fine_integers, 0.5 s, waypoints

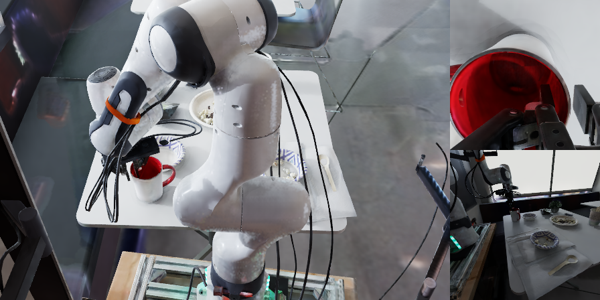R 281 321 99, 4 -7 -100, -51 86 -8, 23. Camera -565 -30 1063, 71 8 -70, 13 -99 1
28144,32128,9903,-8213,30080,-1168,2268

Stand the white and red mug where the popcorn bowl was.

28173,32210,9700,-8188,30100,-992,2353
